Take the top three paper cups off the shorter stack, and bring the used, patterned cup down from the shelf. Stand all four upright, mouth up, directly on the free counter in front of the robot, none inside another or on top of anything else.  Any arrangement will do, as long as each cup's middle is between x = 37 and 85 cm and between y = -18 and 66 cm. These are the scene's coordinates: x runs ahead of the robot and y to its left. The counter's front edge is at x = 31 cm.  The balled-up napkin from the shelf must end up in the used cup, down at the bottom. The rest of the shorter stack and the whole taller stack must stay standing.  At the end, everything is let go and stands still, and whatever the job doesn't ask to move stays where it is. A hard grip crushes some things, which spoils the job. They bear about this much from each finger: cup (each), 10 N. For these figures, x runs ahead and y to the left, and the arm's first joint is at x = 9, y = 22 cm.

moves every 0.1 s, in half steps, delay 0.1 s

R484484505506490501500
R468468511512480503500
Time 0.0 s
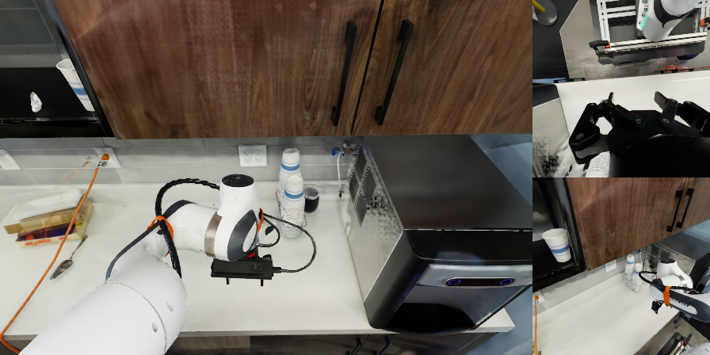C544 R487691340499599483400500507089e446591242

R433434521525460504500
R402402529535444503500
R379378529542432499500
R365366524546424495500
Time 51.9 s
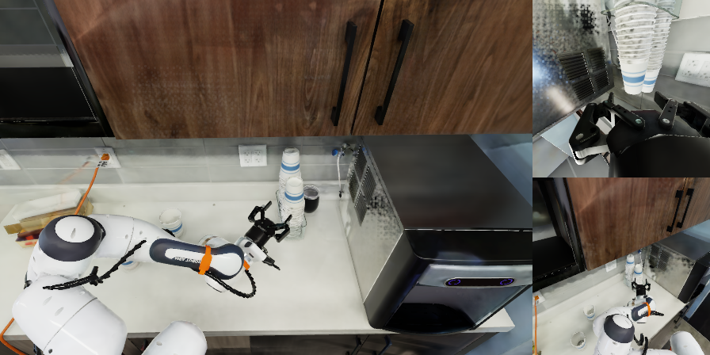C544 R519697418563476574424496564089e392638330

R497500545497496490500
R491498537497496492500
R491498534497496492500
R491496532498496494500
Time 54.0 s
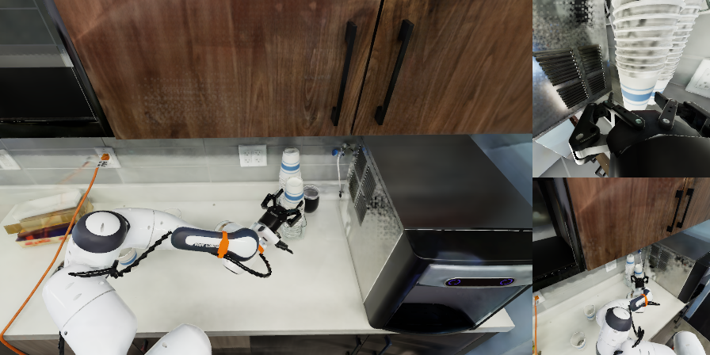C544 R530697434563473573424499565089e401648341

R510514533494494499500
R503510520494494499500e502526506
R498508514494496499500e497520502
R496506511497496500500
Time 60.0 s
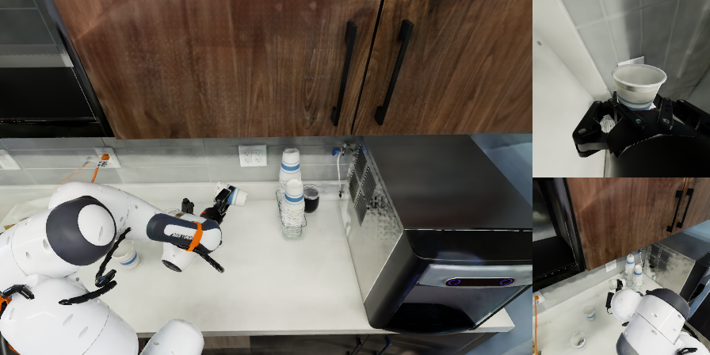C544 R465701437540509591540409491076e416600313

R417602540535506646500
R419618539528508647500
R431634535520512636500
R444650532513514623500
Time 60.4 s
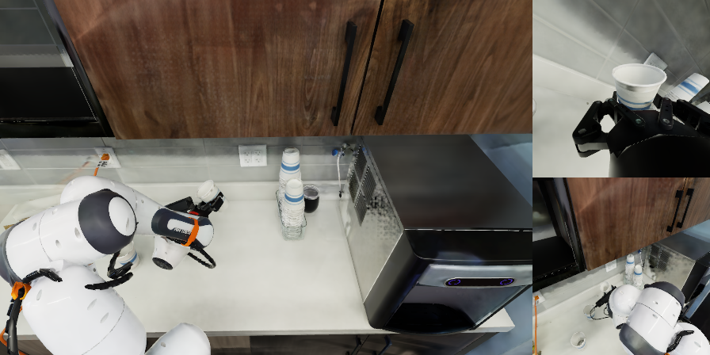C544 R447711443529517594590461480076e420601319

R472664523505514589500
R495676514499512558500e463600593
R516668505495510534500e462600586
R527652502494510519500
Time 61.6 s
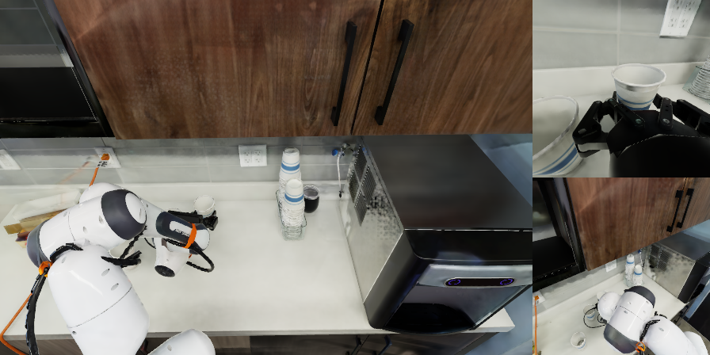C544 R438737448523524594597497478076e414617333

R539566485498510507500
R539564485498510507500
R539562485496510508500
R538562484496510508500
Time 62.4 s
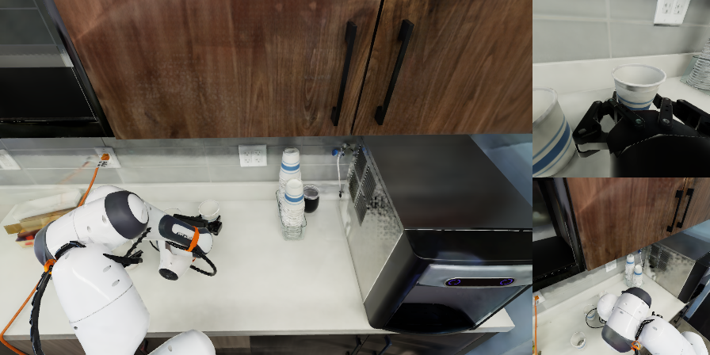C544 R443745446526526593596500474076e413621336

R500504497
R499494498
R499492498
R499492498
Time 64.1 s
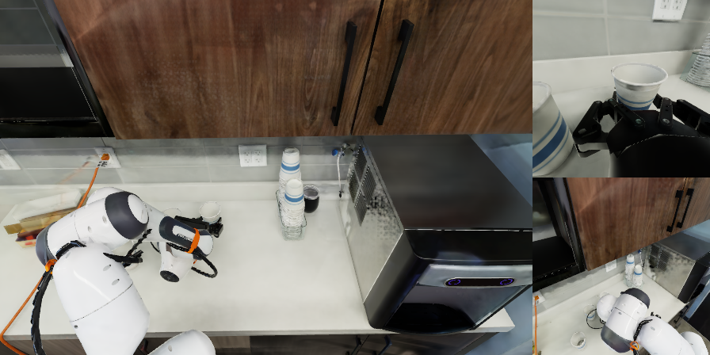C544 R443745446526526593596501473075e413622337

R497502500499500498514
R499502498499500498514
R494492479499500498511
R490482460
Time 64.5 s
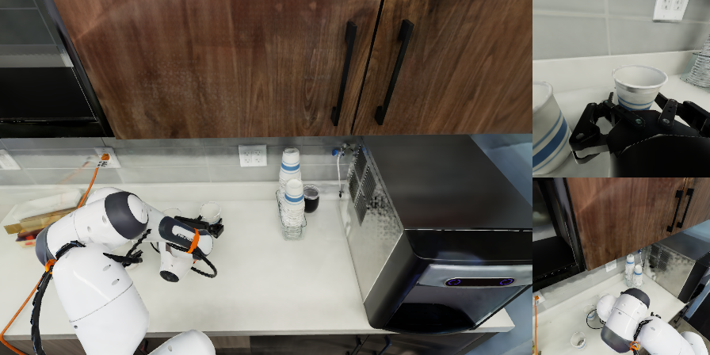C544 R443745445526526593596500474089e413621336

R490458420499500488500
R493434388499498478500
R526416388497496442500
R558406401492494413500
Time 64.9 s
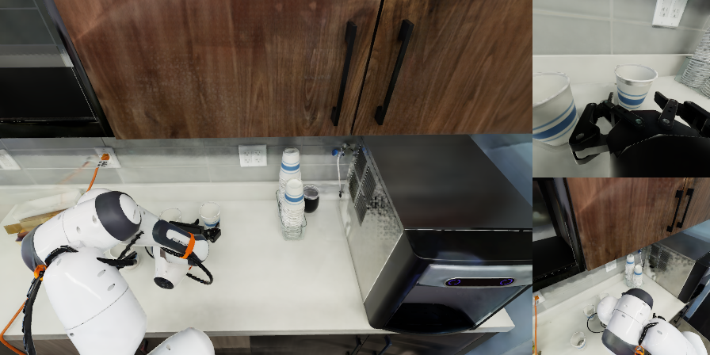C544 R441741433526526593596488476089e411616330

R589410433488494388500
R607416456483496375500
R614424474478498368500
R614428484476500365500e476510491
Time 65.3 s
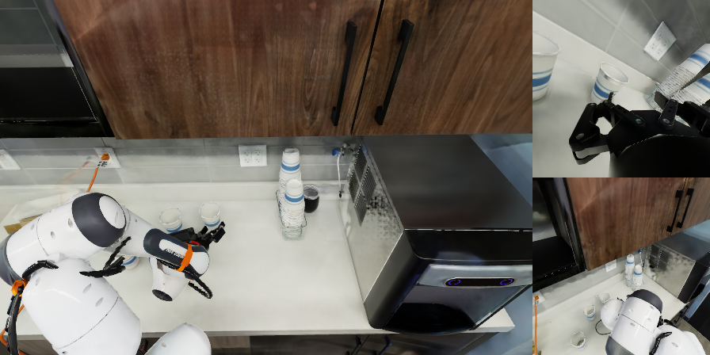C544 R453731425535518592578440483089e410610323

R610430490473502365500e469520496
R610432492469506363500
R608434494466510362500
R605432496464512362500
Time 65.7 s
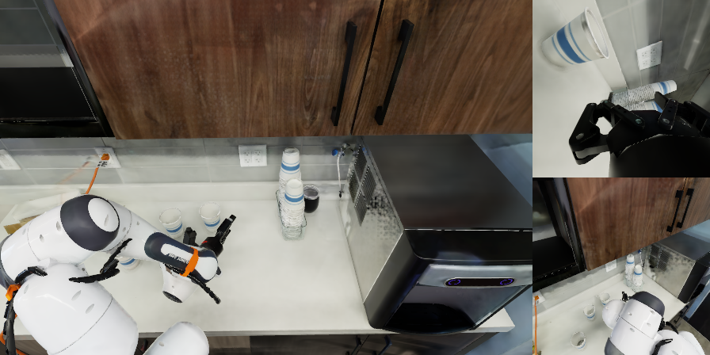C544 R474721420547507588514401500089e407611321

R602432499459514363500
R601432501458516364500
R600430503453520365500e429592519
R599430505452524366500e432602523
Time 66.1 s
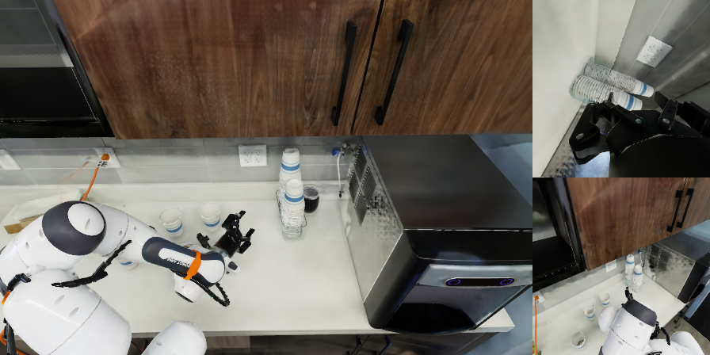C544 R489714417554497584459412523089e401616322

R597430512450526370500
R597430519448528374500
R596436538450528387500
R598444554454528399500
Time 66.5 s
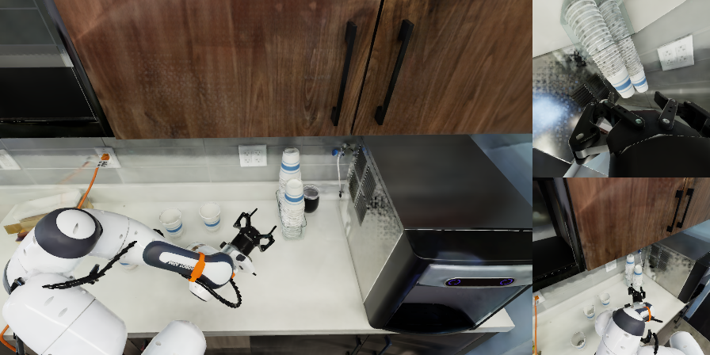C544 R507703414561483577423467554089e395628326

R581466567467518430500
R567482575481510454500
R541494564491504474500
R521498552496500485500e500560527
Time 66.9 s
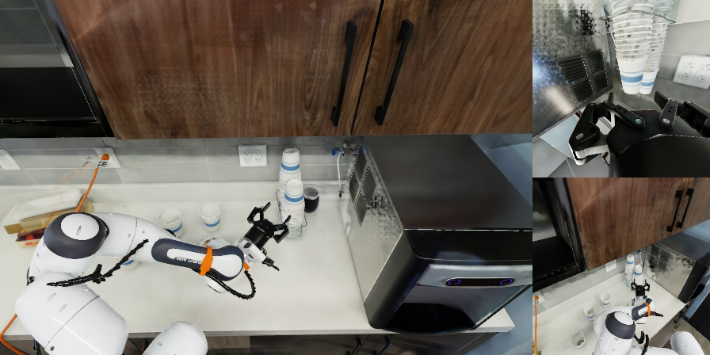C544 R517699418563476574423495563089e394637331

R507498540497498490500e496546515
R500498533498498491500
R499498528500498493500
R498496527501498494500
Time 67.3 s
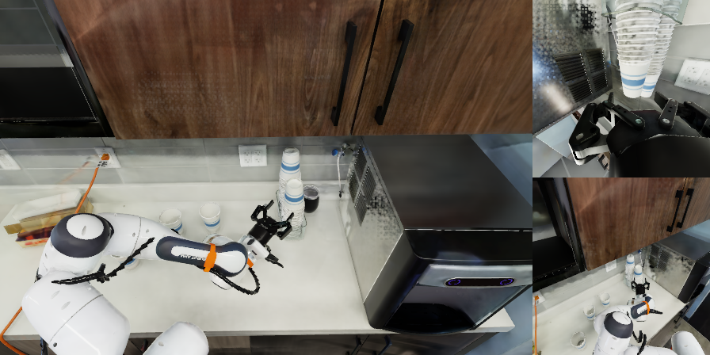C544 R519700421562476575423499564089e394641333

R498496521
R501498514
R502500506
hold
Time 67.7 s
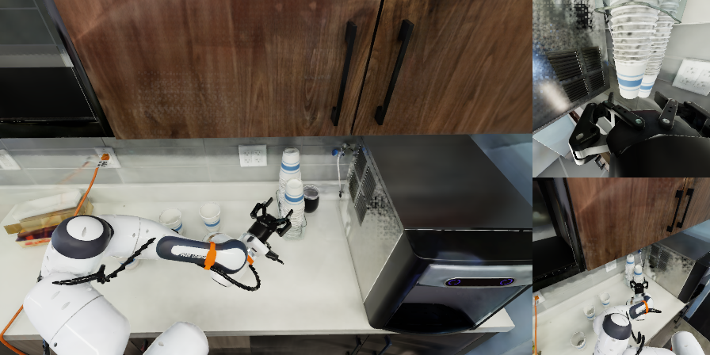C544 R518699424561474575422500563089e394644334

R504500499
hold
hold
hold
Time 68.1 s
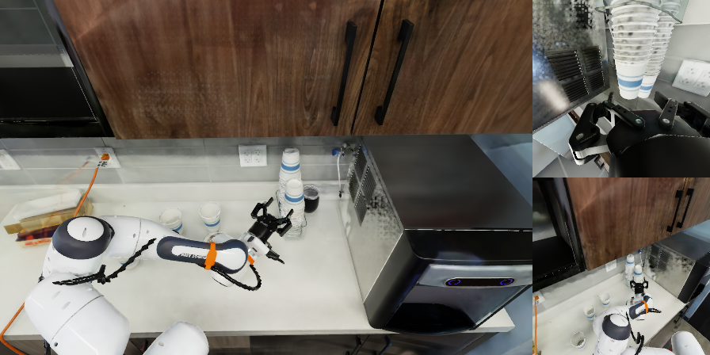C544 R519699424561474575423501563089e393645334

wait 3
R514502515
R526506531
R542510549
R554514562e542540546
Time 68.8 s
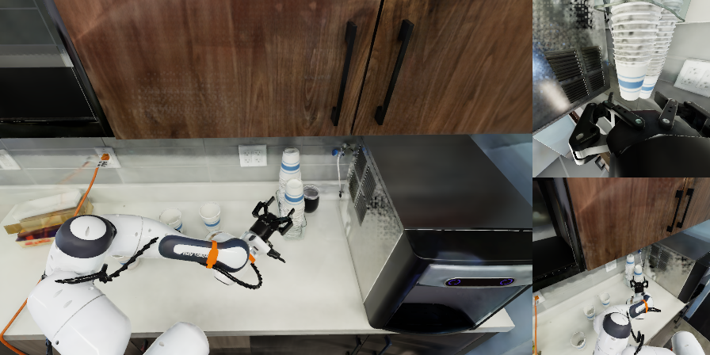C544 R521699426562473574423499564089e396645336

R551518564e539548545
R545520563495496496500
R531518554495494496500
R522518546495494496500
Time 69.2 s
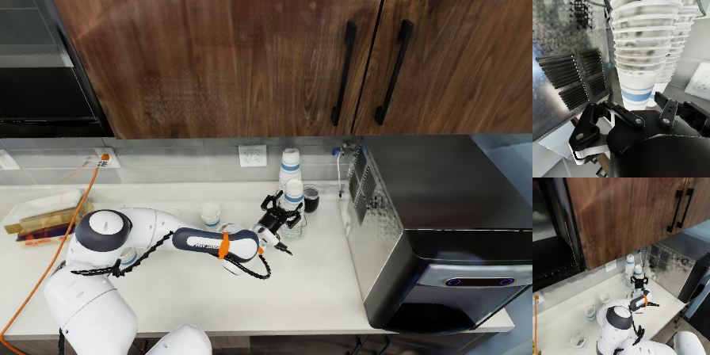C544 R529699433563473573424498565089e402647341

R510516533495494496500
R501514522493496498500e496534505
R495514514493496498500e491530502
R492510509495496496500
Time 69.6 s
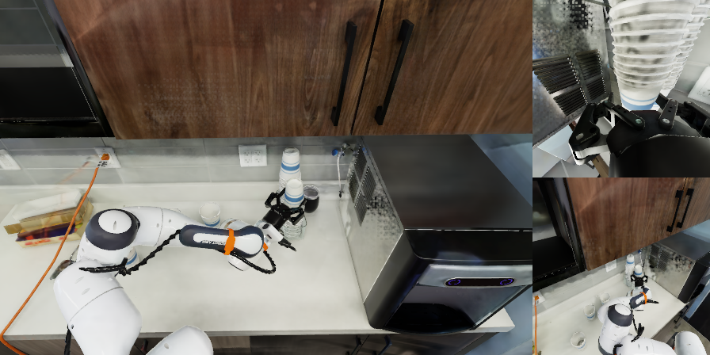C544 R532700437563474573424498565089e404651344

R490508507496494498500
R491508504496494498500
R491508504496496498500
R492504503
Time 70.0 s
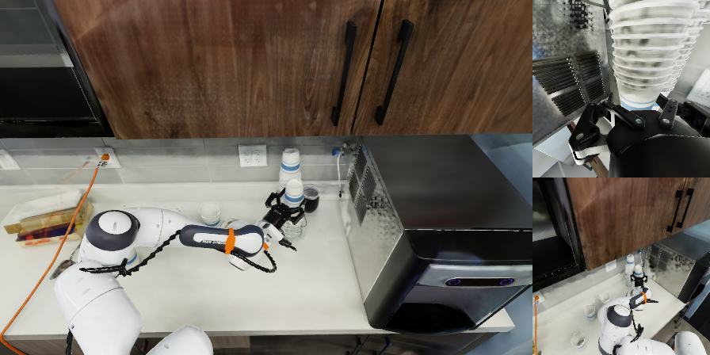C544 R532701438562474574424500565089e404652344

R494502502
hold
hold
hold
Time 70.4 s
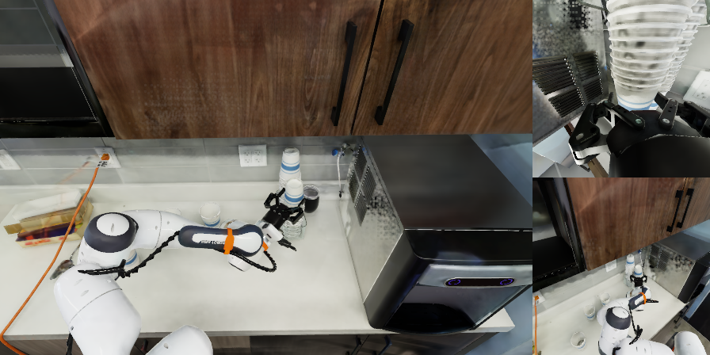C544 R531701438561474575423501563089e403654344

hold
hold
R500500497500500500486
R500500497500500500486
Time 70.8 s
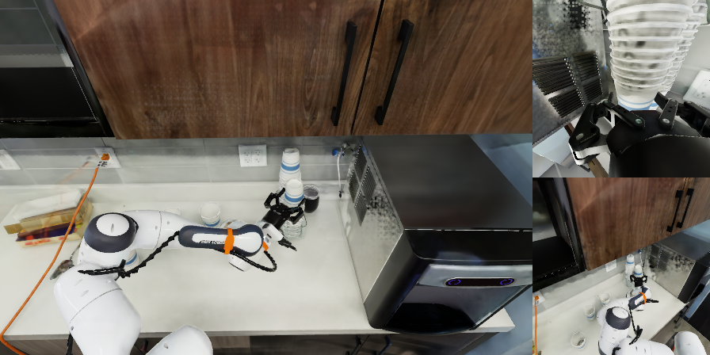C544 R531701438561474575423501563086e403654344

R500500497501500502490
hold
Re493514498
Re492516496
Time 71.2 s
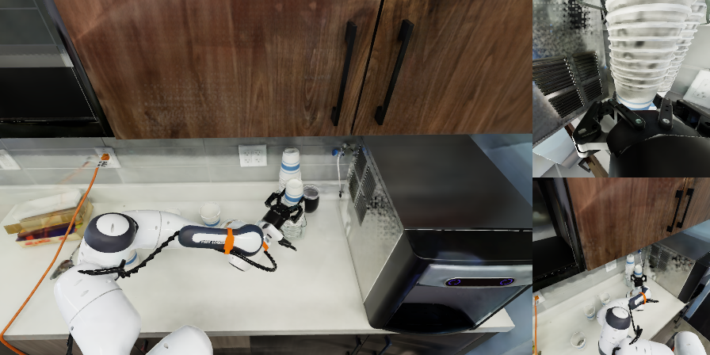C544 R531701438561474575422500563076e403654344

R500482497
R499464498
R499424498
R498390497
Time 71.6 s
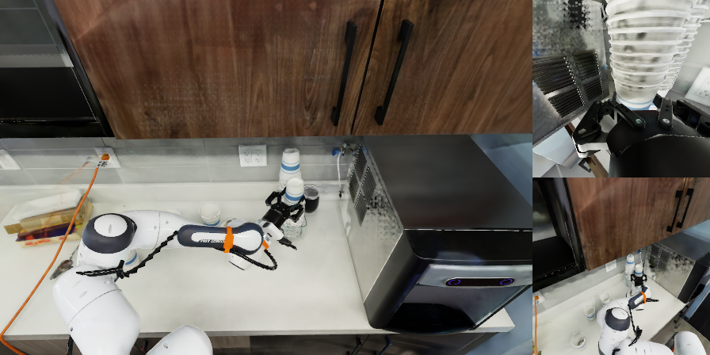C544 R531698438561474575422500563076e402654343

R496364495
R495352494
R496378491
R497406490499502506500
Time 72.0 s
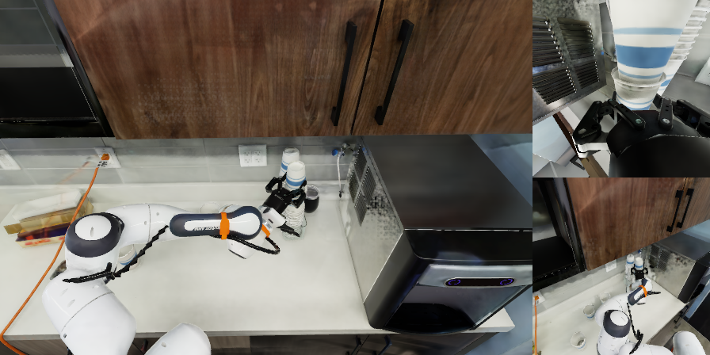C544 R531675439560473576422503562076e399647339

R497452490499502506500e500448480
R498482491e502468489
R496498495
R494504499
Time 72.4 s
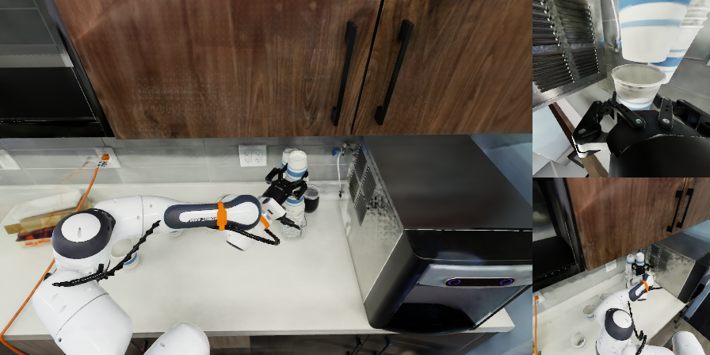C544 R532669438561474575423501563076e398642337

R493502500
R494502502
R494502502
hold
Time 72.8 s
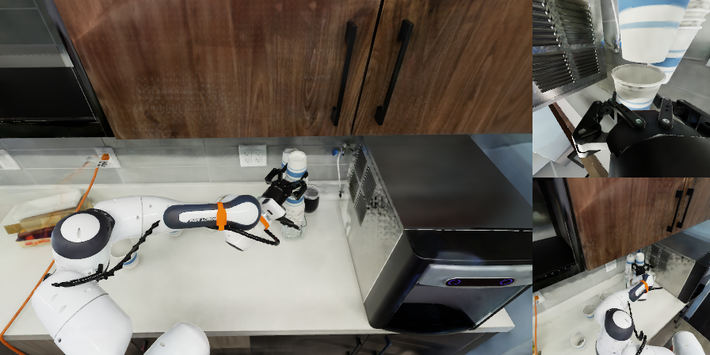C544 R531669438561474575422502563076e398642337

hold
hold
hold
hold
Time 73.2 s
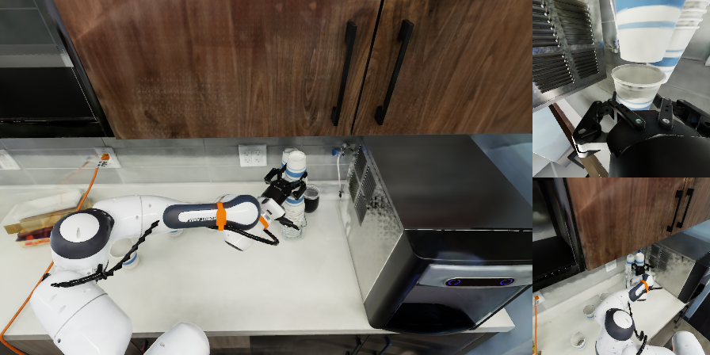C544 R531669438561475575422500563076e398640336

R480500490506498508500
R459500479510494517500
R415502457523486538500
R379502439532480556500
